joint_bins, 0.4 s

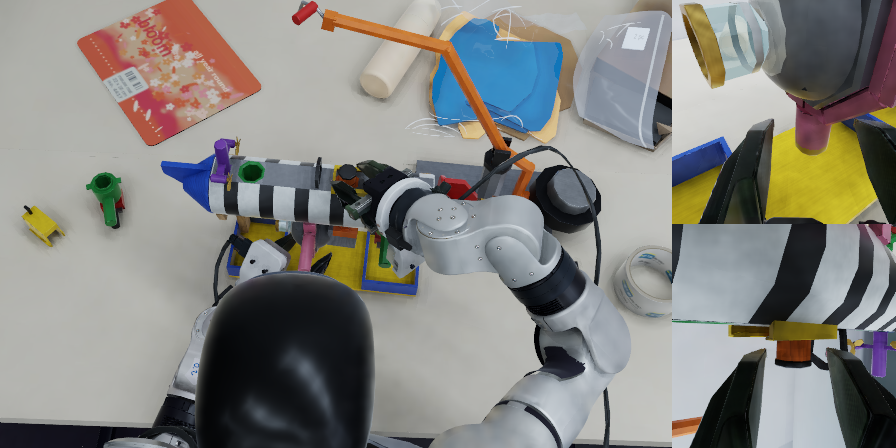R joints -71 -53 15 -18 -69 -65 41, 336 -33 242, 69 55 -47, -63 78 -1, 32. L joints -18 12 -11 -3 -6 10 -22, 343 14 62, 78 -61 -10, -62 -79 -2, 44. Camera -101 -28 893, 50 1 -87, 3 -100 0

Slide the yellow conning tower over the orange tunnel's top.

138 101 111 112 177 132 144 101 166 140 138 89 120 128 122 140
